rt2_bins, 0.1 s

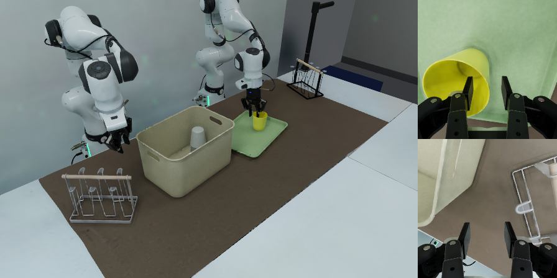R 478 -496 241, -16 17 -97, 42 -88 -22, 44. L 468 258 75, 10 3 -99, -95 -28 -11, 39. Camera 1403 -896 935, -61 55 -57, 67 75 0

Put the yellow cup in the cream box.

0 130 107 127 132 125 143 126 128 128 128 128 128 128 141
